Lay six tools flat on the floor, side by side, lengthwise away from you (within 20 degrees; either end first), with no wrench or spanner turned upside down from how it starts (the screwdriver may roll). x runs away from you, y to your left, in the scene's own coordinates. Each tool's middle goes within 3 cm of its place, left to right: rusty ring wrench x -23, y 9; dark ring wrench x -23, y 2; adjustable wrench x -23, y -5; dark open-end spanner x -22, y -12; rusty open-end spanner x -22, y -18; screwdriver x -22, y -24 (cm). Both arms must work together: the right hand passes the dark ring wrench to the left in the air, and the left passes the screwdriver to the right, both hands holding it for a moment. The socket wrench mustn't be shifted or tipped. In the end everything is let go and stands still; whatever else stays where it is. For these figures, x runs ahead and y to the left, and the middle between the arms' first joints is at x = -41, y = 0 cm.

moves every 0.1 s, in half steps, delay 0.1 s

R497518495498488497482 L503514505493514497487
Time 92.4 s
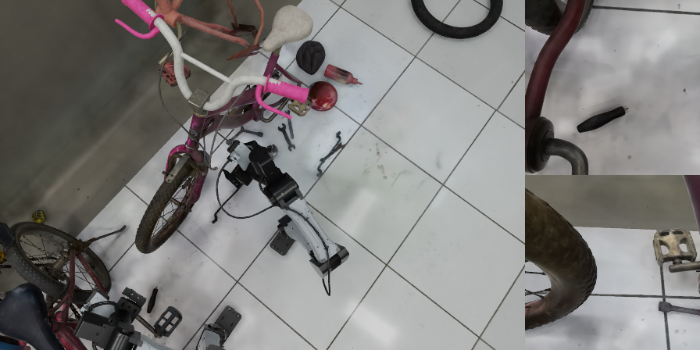C576 R477779336433555549558498581098 L397782224465589527557497582098

R495536489496474493482 L508528512485528495487
R491548482493462490476 L510540515480540494483
R485548477495454492484 L511544517478548495489
R481548474496450493479 L512542514477552498484
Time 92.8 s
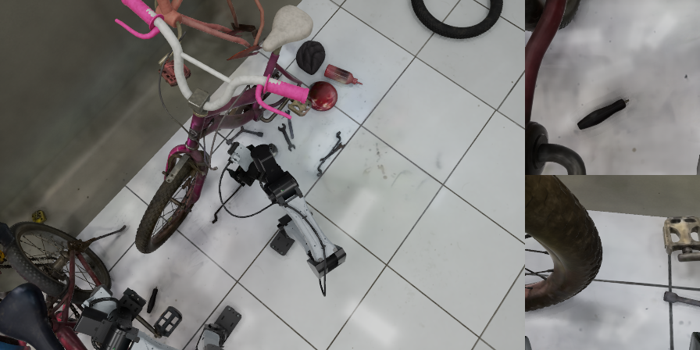C576 R478784335431560541550498586069 L398786225471592526566500575077

R481548472496448493486 L512542514477554498489
R481544472498448494484 L512542514477554501487
R481544474499448496490 L510542512477556501491
R484542475501448494492 L508540512478556503489
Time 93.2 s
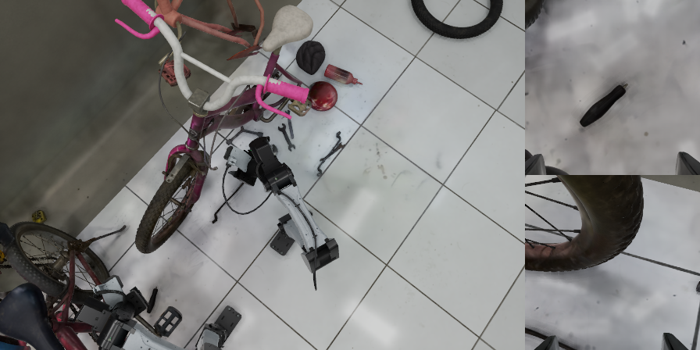C576 R476795332430568521530500596045 L400794228480595523583504556058

R485542477502450496500 L505538511479556504493
R486542478502450496500 L503538512481556503493
R487542477502450496500 L503538512482556502500
R487542480504452495500 L502540511482556502500
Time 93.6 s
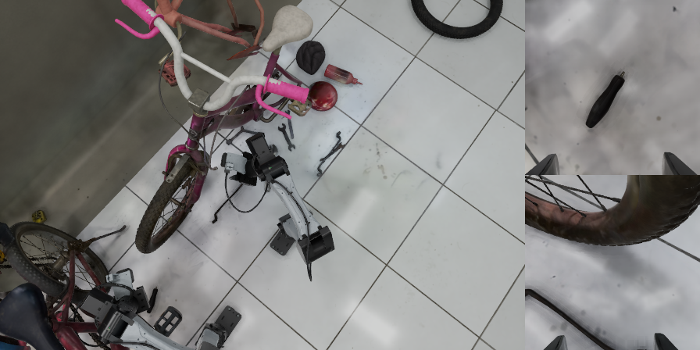C576 R475804329432573503506502600040 L402800230486597518595508532047

R487542480505452497500 L501540509481556500500
R486542478505452497500 L503542508481556500500
R485544477505450497500 L503544508481558500500
R484544475505450497500 L504546507482558502500
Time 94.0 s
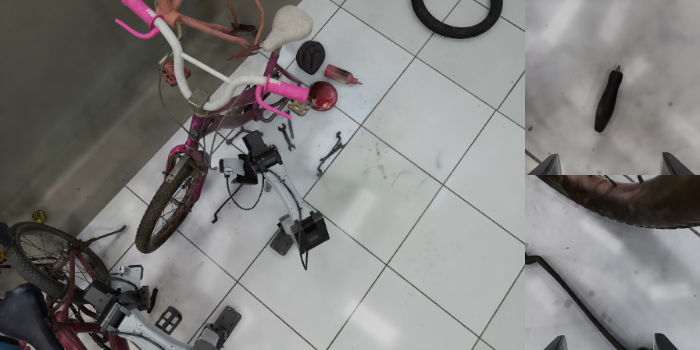C576 R474812327438578489485501599040 L402807231492599513600508505046

R485546474505450497500 L504548507482558505500
R486548475506452494500 L505552504481556508500
R490550478506452494500 L508556502479556509500
R491552479506452491500 L508562497478550510500
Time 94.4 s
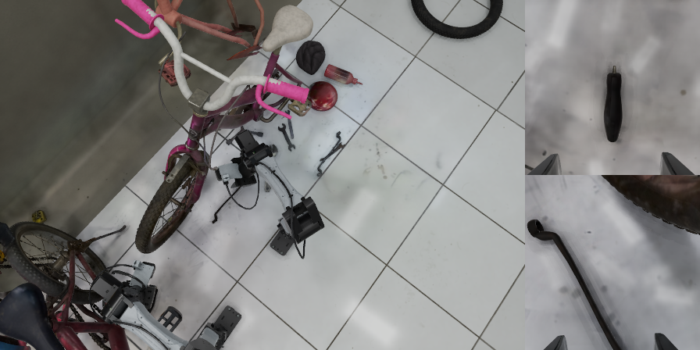C576 R472820324445580476462501592040 L403816232493600507597508477046

R492552481509454492500 L507564496479546511500
R491552479509454492500 L503564491480530510500
R491554482510456493500 L498562487481516508500
R494540487507470496500 L497538488486508504500
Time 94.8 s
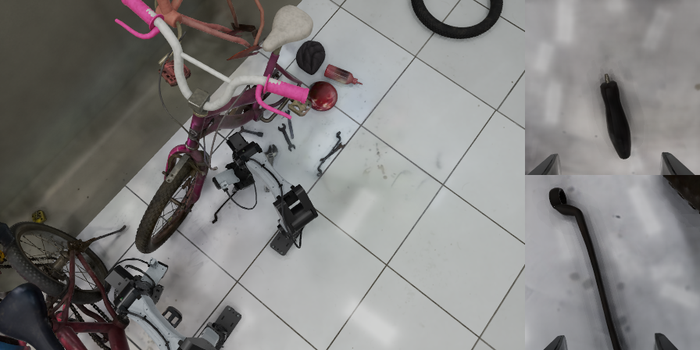C576 R471828321457584467442502581040 L405827232490599500590509458046

R492536488505476497500 L491534487488492500500
R490534488504480499500 L487534487490482499500
R487538484503482498500 L487540487491476497500
R494526487501488497500 L491526489494480499500
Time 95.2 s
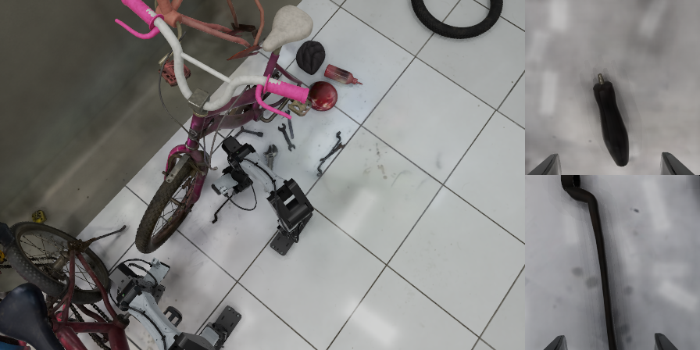C576 R470834320463586465433501574040 L404833231490599495591507458046

R492520488500492500500 L491522489496482501500
R492518491 L489518490497484502500
R491520487 L491522489496486501500
R492518488497496499500 L491522489497488499500
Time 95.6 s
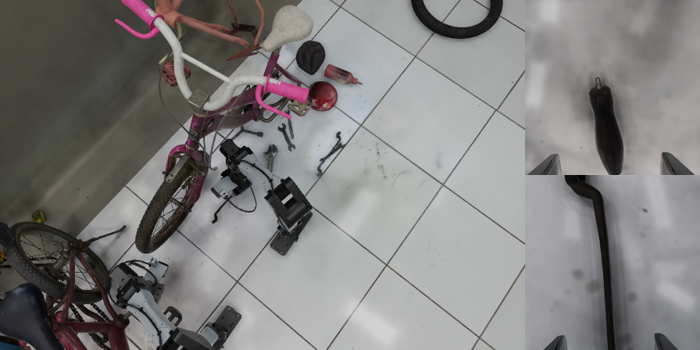C576 R470837318465587465429500570040 L403837230492599491594505466046

R492518488 L491520489497488499500
R491518489 L491520489497488499500
R491518489497496499500 L493520490497488499500
R492514491 L495514492497490499500
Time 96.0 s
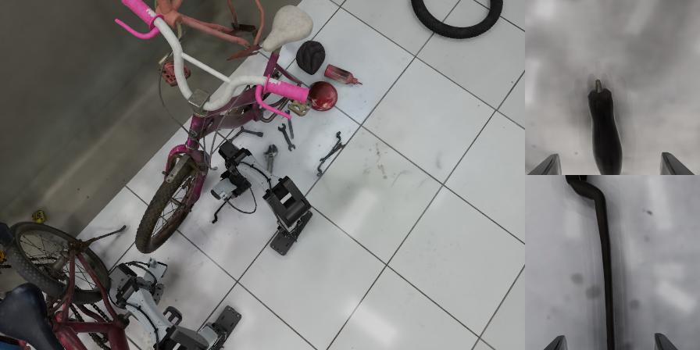C576 R469840318466587464428500569040 L403840229493599490595504469046

R495510492 L496508493498494501500
R496506493 L494506494
R496504493 L494504494
R494504494 L494502494
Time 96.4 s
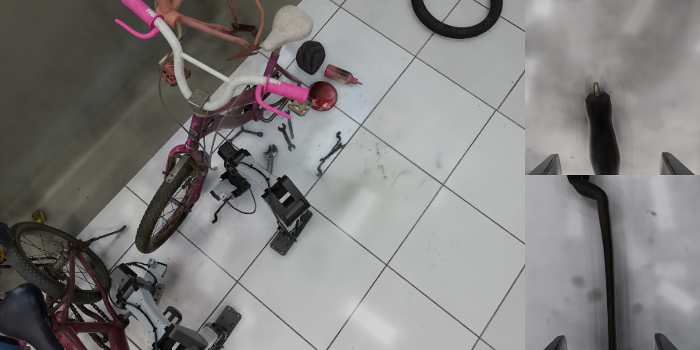C576 R469841317467587464427501568040 L403841229494599490596503471046

R494504494 L494502494
R497504495 L495502496
R498502497 L498502497
hold
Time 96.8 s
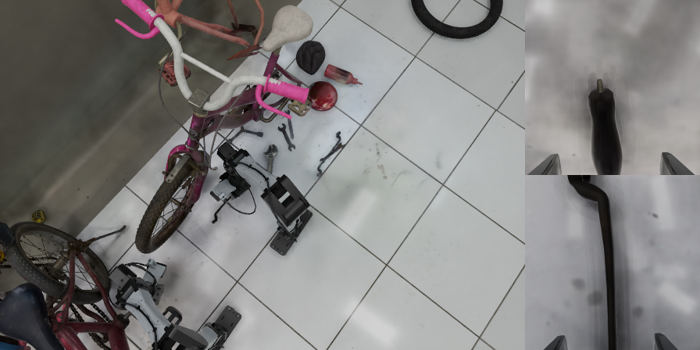C576 R468841317467587463427501568040 L402841228493599490596504472046

R496498498
hold
hold
hold
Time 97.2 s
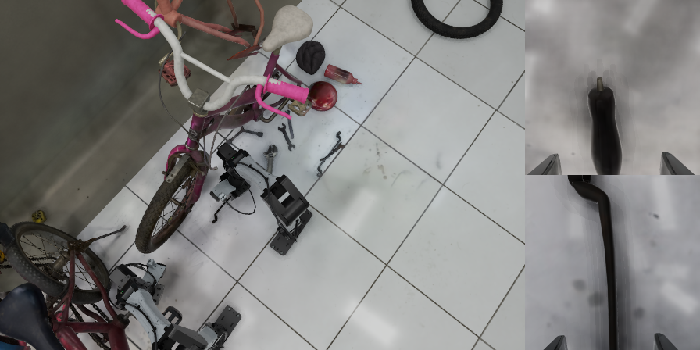C576 R468841316468587463427502568040 L402842228493599489596504473046

hold
R495502496 L499504498
R496508493 L499508498500498500500
R498510489 L499508498
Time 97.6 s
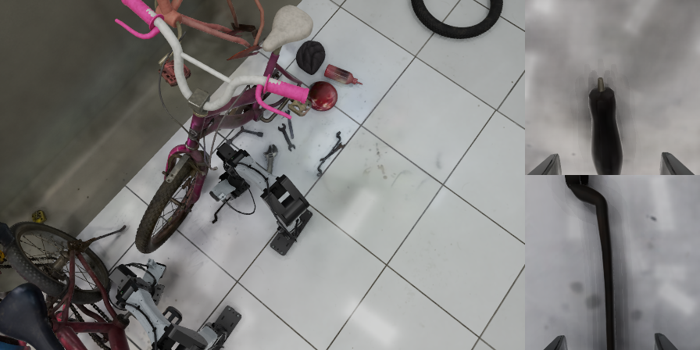C576 R468842316467587463427501568040 L402842228493599489596504473046

R500512488499498498500 L499510498
R498512489 L497510499
R497512492 L499510498499498498500
R499512491 L499508498
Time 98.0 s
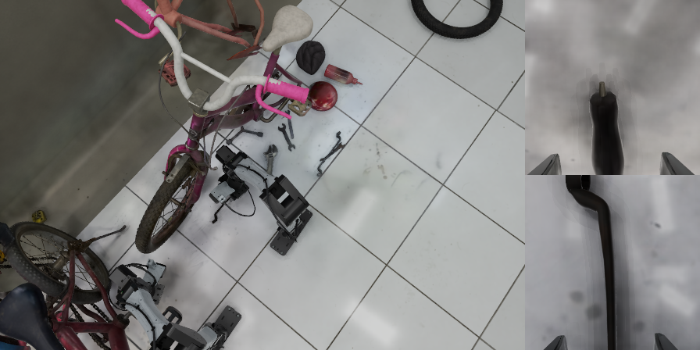C576 R467843315467587463426501567040 L401844228493599489596504474046

R498512489499498498500 L499510498
R498512489 L499508498
R499514491 L501510497
R499514491 L499510498
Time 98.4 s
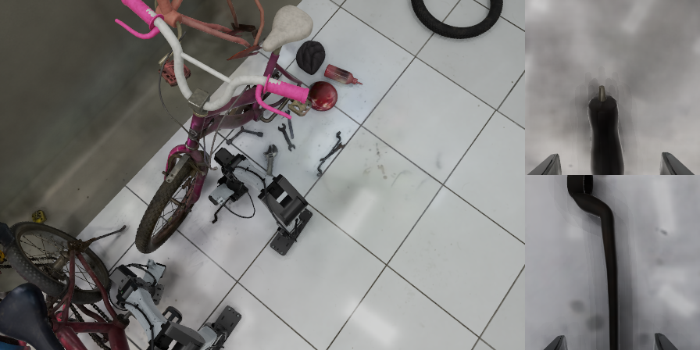C576 R466845314467587463425501567040 L401845228493599489597503474046

R499512491 L499508498500498500500
R499512491 L500508500
R497514492 L499510498
R499512491 L499510498
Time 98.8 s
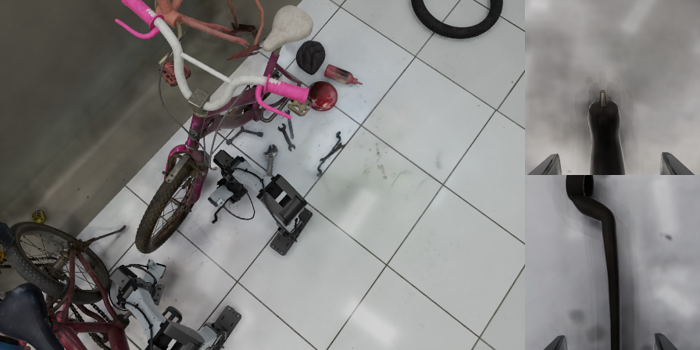C576 R465847313467587463425500566040 L401847228493599489597504475046

R499514491 L501510497
R497514492 L500510500
R497514492 L500508500
R501512494 L502510499
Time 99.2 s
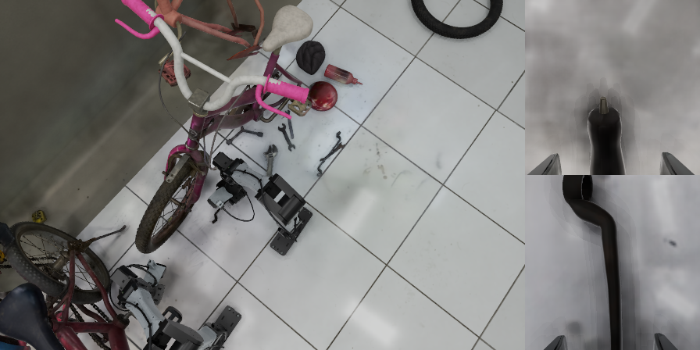C576 R465849311467587463425500566040 L401849227493599489597504475046

R502514496 L502512499
R503516498 L502514499
R503516498 L502514499
R503516498 L502514499
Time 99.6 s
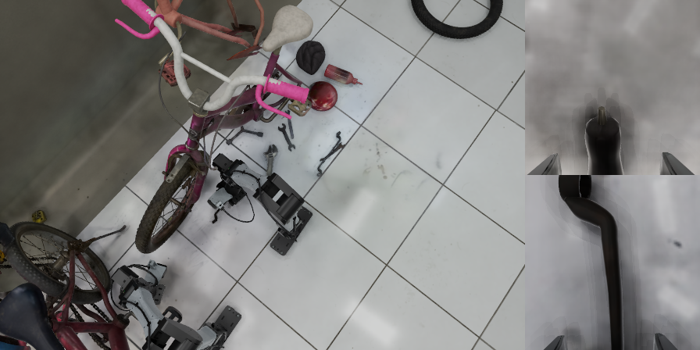C576 R464852311467587463426501567040 L401851227493599489597504475046

R502516499 L500514500
R503516498 L502514499
R503514498 L502514499
R503514498 L502514499
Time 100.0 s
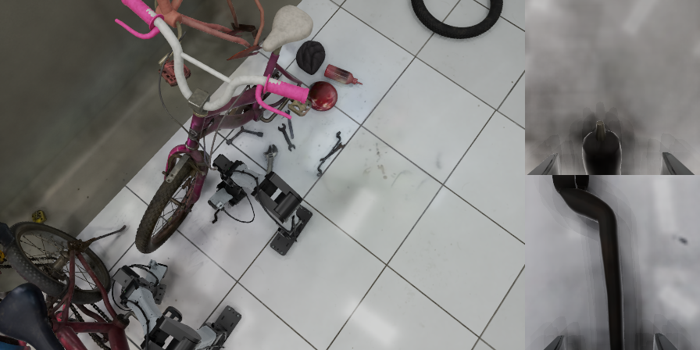C576 R464854311467587463426501567040 L401853227493599489597504475046

R502516499 L500514500
R503516498 L502514499
R503516498 L502514499
R500500500500500500500 L500500500
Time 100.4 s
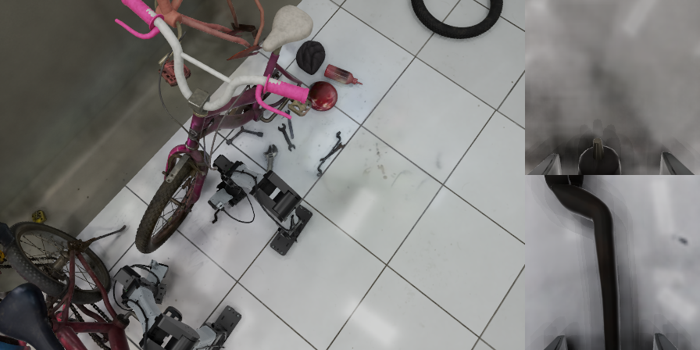C576 R464855311466586463426500567040 L401856227493599489597504475046

R500500500 L500500500
L500498500
L500496500
L500494500
L499492503
L499490503
L498488504
L498488504
L498488504
L492488505
R499498503501498497500 L486490507502500503500
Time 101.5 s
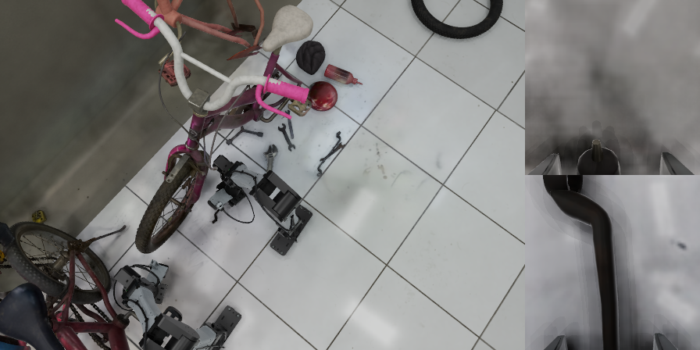C576 R463855311466586462426500567040 L401856227494599488597503476046

R499498503 L479490511503502505500
R498498504 L479490511503502505500
R499498506 L480490510
R498498504 L483490511
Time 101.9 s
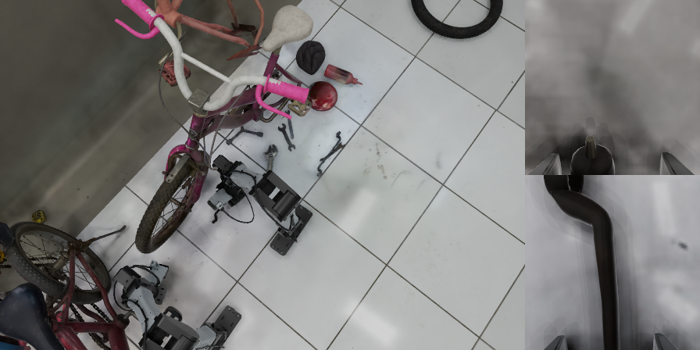C576 R463855311467586462425501567040 L401856227494599488597503476046

R498498504 L483490511
R499498503502498499460 L483490511503502505460
R498498501502498499460 L487492509502502503460
R500498500500500500486 L493496504501502502478
